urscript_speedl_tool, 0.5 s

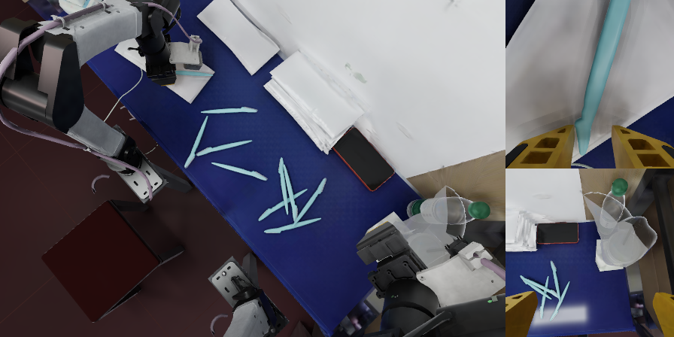R 231 463 -71, 47 81 35, 62 -1 -79, 94. L -220 784 367, -1 100 -4, 16 -4 -99, 29. Camera 812, 0 99 14, 100 0 0

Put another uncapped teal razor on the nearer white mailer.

speedl(in_tool([0.029, 0.011, -0.054, -0.05, 0.18, 0.08]), a=5) # right
rq_move(0) # right
speedl(in_tool([0.066, 0.121, -0.105, -0.01, 0.00, -0.02]), a=5) # left
rq_move(177) # left
